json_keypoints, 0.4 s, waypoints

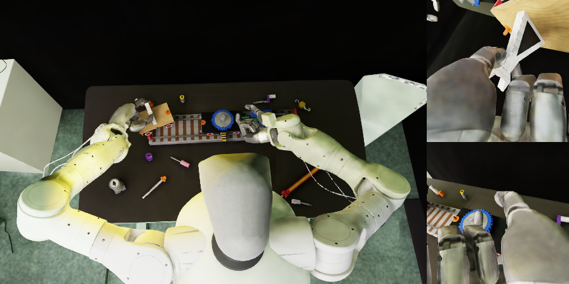R 490 -73 196, 88 46 -11, 44 -70 57, 33, tips -33 -75 200, -29 -114 200, -15 -76 99, 4 -80 92, 22 -87 79. L 509 265 201, 26 -71 -65, 94 35 0, 16, tips -31 91 192, -30 115 191, -12 79 97, 5 80 91, 24 86 80. Camera 3 52 1301, 32 -1 -95, -7 -100 -1
{"right": {"points": [384.1, -128.3, 208.8, 478.2, -54.3, 180.9, 501.2, -91.3, 210.9], "thumb": [-32.9, -75.3, 200.3], "index": [-29.0, -113.6, 199.6], "middle": [-15.5, -75.6, 99.5], "ring": [3.7, -80.2, 92.2], "little": [22.1, -87.1, 79.0]}, "left": {"points": [477.5, 350.7, 278.5, 526.0, 271.5, 200.4, 492.0, 258.9, 200.6], "thumb": [-31.4, 91.3, 191.6], "index": [-30.5, 115.4, 191.3], "middle": [-12.3, 79.1, 97.4], "ring": [5.3, 80.3, 91.2], "little": [24.5, 85.6, 80.4]}}

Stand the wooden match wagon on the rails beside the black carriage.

{"right": {"points": [384.0, -128.2, 208.7, 477.7, -53.7, 180.5, 501.4, -91.6, 211.2], "thumb": [-32.7, -76.0, 200.0], "index": [-28.8, -113.0, 199.3], "middle": [-15.4, -75.6, 99.5]}, "left": {"points": [500.0, 282.6, 253.5, 518.3, 192.7, 175.5, 498.4, 190.8, 175.5], "thumb": [-31.6, 90.7, 191.9], "index": [-30.4, 115.1, 191.2], "middle": [-12.2, 79.1, 97.4]}}
